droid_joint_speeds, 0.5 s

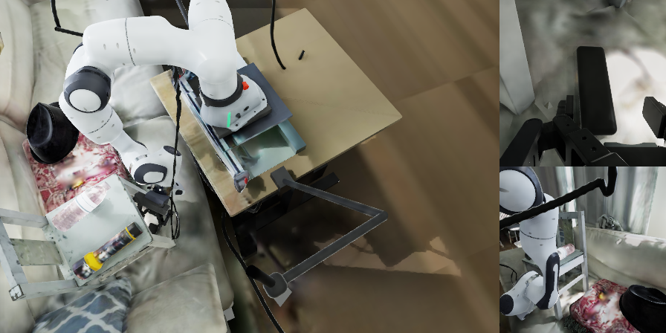R joints -22 87 16 -109 152 133 -40, 420 116 18, 63 37 -69, 58 -81 10, 67. Camera 243 591 1358, -20 -34 -92, -86 51 0

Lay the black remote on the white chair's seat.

[-0.03, 0.03, 0.02, 0.01, 0.06, -0.06, 0.02, 0.24]
